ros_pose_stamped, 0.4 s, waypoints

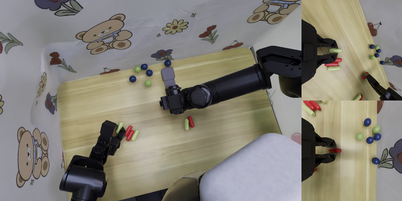R 375 2 22, 19 0 -98, 0 -100 0, 18. L 308 244 16, 48 -32 -82, -56 -83 0, 18. Camera 197 125 956, 21 -5 -98, -22 -97 0
right_pose: {position: {x: 0.3748, y: 0.0019, z: 0.0220}, orientation: {x: 0.995, y: -0.002, z: 0.098, w: 0.001}}
right_gripper: {position: 0.0178}
left_pose: {position: {x: 0.3076, y: 0.2442, z: 0.0164}, orientation: {x: 0.912, y: -0.277, z: 0.289, w: 0.087}}
left_gripper: {position: 0.0178}

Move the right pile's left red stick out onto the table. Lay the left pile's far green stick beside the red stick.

right_pose: {position: {x: 0.3739, y: 0.0043, z: 0.0221}, orientation: {x: 0.995, y: -0.001, z: 0.097, w: -0.001}}
right_gripper: {position: 0.0000}
left_pose: {position: {x: 0.3076, y: 0.2443, z: 0.0163}, orientation: {x: 0.913, y: -0.276, z: 0.289, w: 0.087}}
left_gripper: {position: 0.0000}
